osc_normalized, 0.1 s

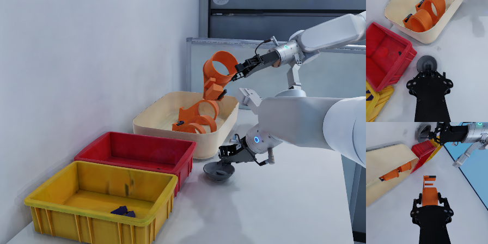R 534 -195 218, 61 77 -18, -54 57 62, 53. L 511 -6 48, 57 -49 -66, -77 -59 -23, 1. Camera 339 814 453, 30 -89 -35, -95 -32 0

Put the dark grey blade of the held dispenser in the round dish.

[0.000, 0.000, 0.000, 0.000, 0.000, 0.000, 0.65, 0.002, 0.008, -0.010, 0.009, 0.000, 0.011, 0.59]
